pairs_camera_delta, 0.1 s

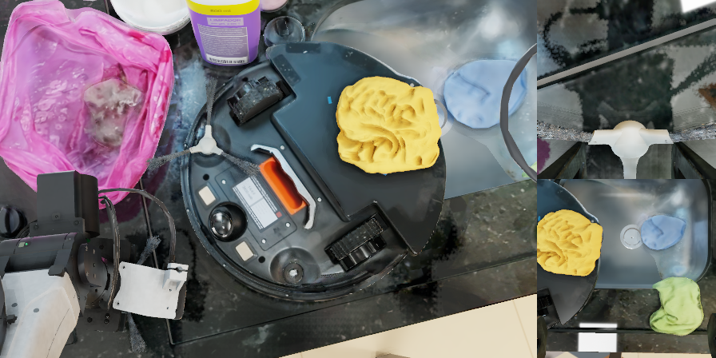R 292 -66 518, -13 -21 97, 97 -25 8, 98. L -193 139 759, 1 25 97, -9 96 -25, 53. Camera 790, 0 -24 -97

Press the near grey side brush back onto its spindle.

R: position x=+0 y=+0 z=+0 grip=+1 | L: position x=+0 y=+2 z=+2 rotation rx=-0.7 ry=-0.3 rz=-0.2 grip=+1
